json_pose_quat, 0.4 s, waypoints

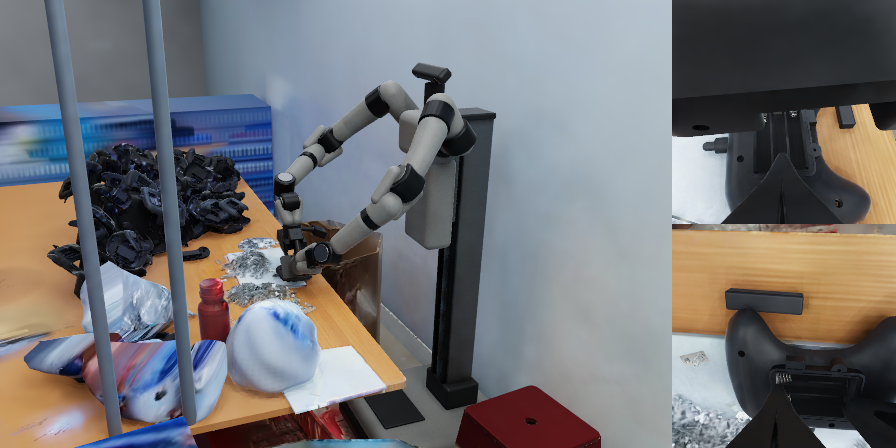R 423 -63 44, 1 -11 -99, -3 99 -11, 0. L 432 -11 37, -5 -84 -54, -100 7 -2, 0. Camera 933 1689 832, -33 -88 -34, -94 35 0
{"right": {"position": [0.423, -0.063, 0.044], "rotation": [0.004, -0.014, 0.998, -0.053], "gripper": 0.000}, "left": {"position": [0.432, -0.011, 0.037], "rotation": [0.346, 0.595, -0.644, 0.333], "gripper": 0.000}}

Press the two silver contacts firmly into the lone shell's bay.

{"right": {"position": [0.424, -0.061, 0.041], "rotation": [0.005, -0.012, 0.999, -0.051]}, "left": {"position": [0.431, -0.010, 0.035], "rotation": [0.345, 0.596, -0.647, 0.328]}}
